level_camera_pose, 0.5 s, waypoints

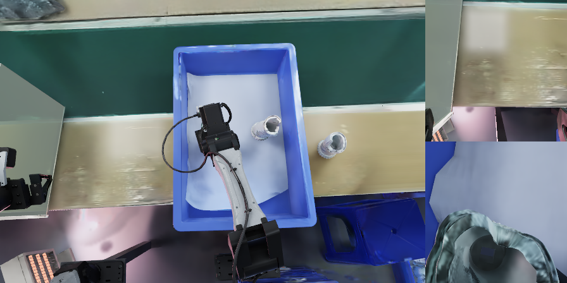R -3 850 239, -11 93 36, 96 -1 29, 55. L -445 651 70, -2 89 46, 100 -2 7, 98. Camera 965, 0 97 25, 100 0 0
R499712310489593536596499529055 L389663267498589546600498507098

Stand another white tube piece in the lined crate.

R499712310488592537596501529098
